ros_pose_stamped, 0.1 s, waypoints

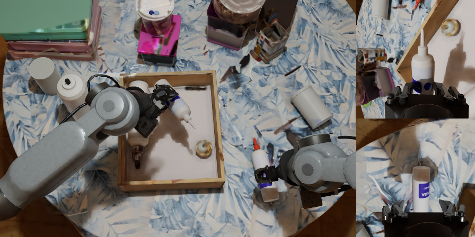R 339 -259 91, 21 2 -98, -14 99 -1, 77. L 534 -4 157, 42 -43 -80, -51 61 -61, 43. Camera 111 2 1066, 38 -2 -93, -5 -100 0
right_pose: {position: {x: 0.3387, y: -0.2589, z: 0.0908}, orientation: {x: -0.071, y: 0.992, z: 0.005, w: 0.104}}
right_gripper: {position: 0.0774}
left_pose: {position: {x: 0.5338, y: -0.0039, z: 0.1568}, orientation: {x: -0.333, y: 0.887, z: -0.292, w: 0.130}}
left_gripper: {position: 0.0433}

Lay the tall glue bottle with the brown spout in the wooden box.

right_pose: {position: {x: 0.3352, y: -0.2582, z: 0.0899}, orientation: {x: -0.062, y: 0.993, z: 0.004, w: 0.101}}
right_gripper: {position: 0.0782}
left_pose: {position: {x: 0.5581, y: -0.0589, z: 0.1364}, orientation: {x: -0.172, y: 0.939, z: -0.254, w: 0.158}}
left_gripper: {position: 0.0000}
